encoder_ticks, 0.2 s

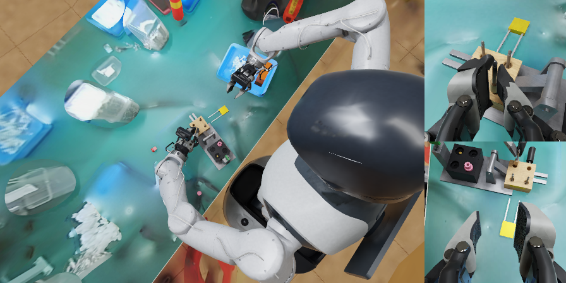R joints 29 -35 -56 -93 -36 -44 -21, 396 -167 241, 1 82 -58, 100 -1 0, 35. L joints 34 -69 6 -39 57 -36 46, 445 27 86, 17 -95 -25, -98 -18 2, 3. Camera 215 203 1179, 12 -16 -98, -77 -63 1
2378,1649,1416,992,1643,1553,1809,35,2429,1262,2116,1601,2692,1633,2574,3

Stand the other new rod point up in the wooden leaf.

2378,1649,1416,992,1643,1553,1809,35,2431,1255,2119,1613,2696,1629,2582,0
